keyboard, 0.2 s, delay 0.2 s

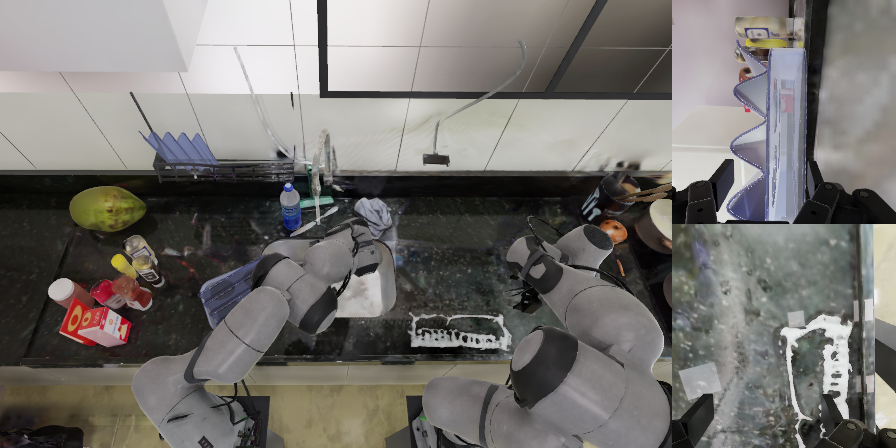R 527 1097 433, -12 99 2, -14 0 -99, 88. L -175 1230 513, -95 0 -32, 0 100 0, 65. Camera 1257, 1 86 52, 100 -1 0

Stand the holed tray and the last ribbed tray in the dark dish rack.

L> a1 r6 s2 x53
